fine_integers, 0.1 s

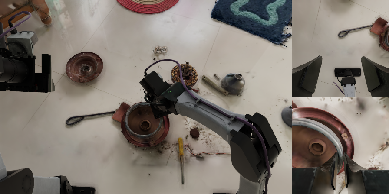R 314 -14 68, 37 16 -91, 41 -91 1, 13. L 280 354 308, 50 -1 -86, -2 -100 0, 87. Camera -30 12 850, 46 3 -88, 4 -100 -1
31377,-1448,6799,-29310,-6239,-6224,1286,28036,35436,30769,30286,-325,8155,8700

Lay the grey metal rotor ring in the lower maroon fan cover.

31113,-1701,5978,-29435,-6208,-6118,0,28031,35436,30776,30286,-324,8157,8700
